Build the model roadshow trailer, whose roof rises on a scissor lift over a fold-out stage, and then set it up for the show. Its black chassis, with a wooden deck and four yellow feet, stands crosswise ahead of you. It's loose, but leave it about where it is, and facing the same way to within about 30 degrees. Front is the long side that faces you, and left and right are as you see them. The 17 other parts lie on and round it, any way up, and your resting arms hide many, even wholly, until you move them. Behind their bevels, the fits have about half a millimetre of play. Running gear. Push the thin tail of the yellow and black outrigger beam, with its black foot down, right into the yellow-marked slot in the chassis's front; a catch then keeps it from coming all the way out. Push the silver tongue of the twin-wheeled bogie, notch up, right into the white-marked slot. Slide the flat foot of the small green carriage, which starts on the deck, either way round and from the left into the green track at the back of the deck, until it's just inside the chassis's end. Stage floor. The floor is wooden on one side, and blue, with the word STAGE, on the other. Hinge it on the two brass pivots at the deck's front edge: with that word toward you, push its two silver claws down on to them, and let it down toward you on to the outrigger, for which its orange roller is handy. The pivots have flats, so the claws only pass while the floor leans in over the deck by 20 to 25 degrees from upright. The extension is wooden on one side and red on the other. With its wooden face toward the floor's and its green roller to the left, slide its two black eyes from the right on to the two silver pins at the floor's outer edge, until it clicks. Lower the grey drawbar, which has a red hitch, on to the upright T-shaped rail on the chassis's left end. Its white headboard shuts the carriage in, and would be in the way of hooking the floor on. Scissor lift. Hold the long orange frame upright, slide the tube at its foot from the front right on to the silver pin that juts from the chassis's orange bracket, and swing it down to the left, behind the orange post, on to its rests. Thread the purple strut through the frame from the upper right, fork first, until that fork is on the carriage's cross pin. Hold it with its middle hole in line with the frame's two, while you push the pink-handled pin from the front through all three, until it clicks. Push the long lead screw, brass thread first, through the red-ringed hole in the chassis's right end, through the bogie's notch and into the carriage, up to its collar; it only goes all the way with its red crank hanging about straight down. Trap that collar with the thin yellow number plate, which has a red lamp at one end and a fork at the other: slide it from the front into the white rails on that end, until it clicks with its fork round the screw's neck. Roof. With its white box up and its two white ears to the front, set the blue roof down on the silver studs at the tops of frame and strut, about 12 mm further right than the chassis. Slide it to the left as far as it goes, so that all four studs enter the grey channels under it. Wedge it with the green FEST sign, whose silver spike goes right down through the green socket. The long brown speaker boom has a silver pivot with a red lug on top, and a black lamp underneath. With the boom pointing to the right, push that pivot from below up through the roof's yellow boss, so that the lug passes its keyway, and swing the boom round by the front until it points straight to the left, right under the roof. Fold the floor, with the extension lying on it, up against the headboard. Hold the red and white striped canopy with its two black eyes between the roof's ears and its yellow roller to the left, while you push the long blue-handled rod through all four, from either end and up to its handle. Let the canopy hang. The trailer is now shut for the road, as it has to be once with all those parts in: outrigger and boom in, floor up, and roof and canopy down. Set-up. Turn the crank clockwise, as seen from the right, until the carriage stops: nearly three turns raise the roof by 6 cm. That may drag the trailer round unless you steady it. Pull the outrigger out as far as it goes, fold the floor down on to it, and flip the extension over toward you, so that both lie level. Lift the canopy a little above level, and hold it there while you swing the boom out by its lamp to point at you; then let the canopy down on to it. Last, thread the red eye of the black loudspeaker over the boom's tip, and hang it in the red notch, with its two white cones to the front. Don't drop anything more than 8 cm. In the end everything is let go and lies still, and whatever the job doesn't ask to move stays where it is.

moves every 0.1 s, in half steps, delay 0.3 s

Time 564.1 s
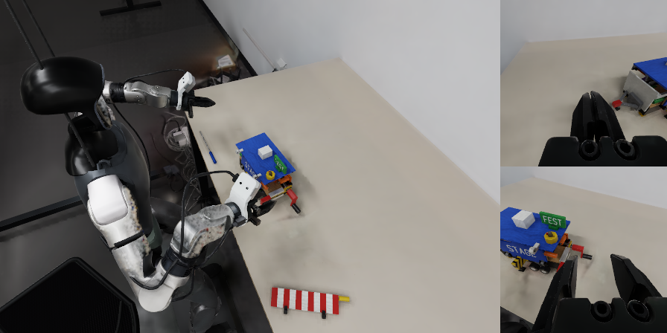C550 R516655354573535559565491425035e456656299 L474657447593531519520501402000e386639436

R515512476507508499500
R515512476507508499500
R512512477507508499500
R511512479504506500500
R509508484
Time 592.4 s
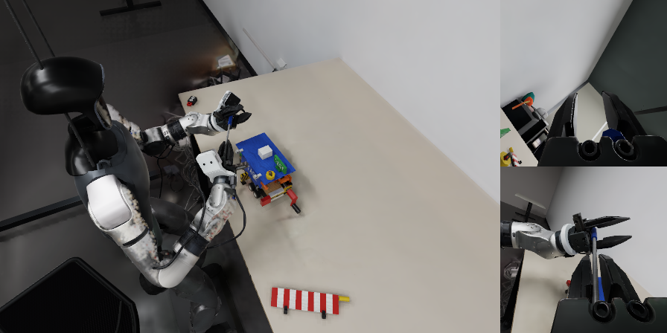C550 R488645393505483598588454488006e457666314 L500631407565437458429429496026e429667416

R481516505493490501494 L500498496
R481516505493490501494 L500498496
R482514505495492502494 L484514506500500500518
R482514505495492502494 L471528516500500500518
R483512504496492500494 L461536520500500500510
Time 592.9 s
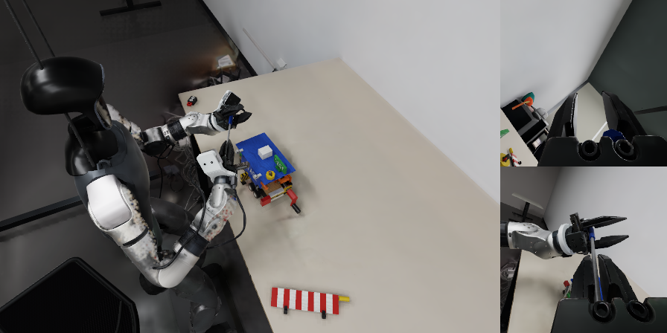C550 R488644392505482598588454487006e457666314 L500631407565437458429429496026e428667416

R491506500 L460538522
R496500498 L473526517
R505494498 L477526518500496500500
R512492497504506502496 L475528522
R512494498504506502496 L474534526
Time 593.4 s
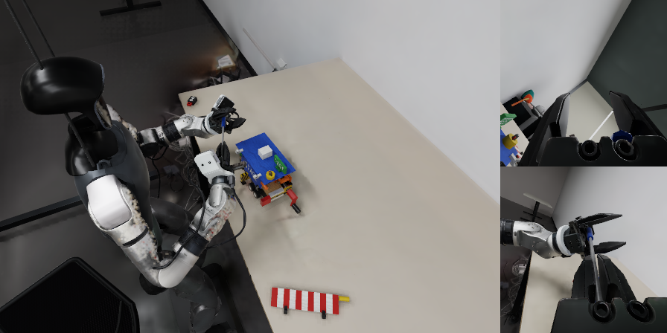C550 R484648394497487599588453497004e457666314 L494637409565437457429429497044e423669416

R510494498 L482524521
R507496499 L486522518499494502500
R504498500 L486524518499494502500
L485526520499494502500
L486522518
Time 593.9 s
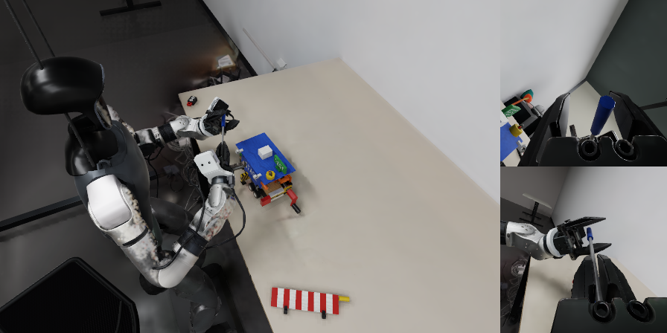C550 R485647393500486599588454494004e457666314 L490641411564435458428430498044e419670417

L488524519498494504500
L488524519500494504500
L489522519500494504500
L493518517500496504500
L494516515
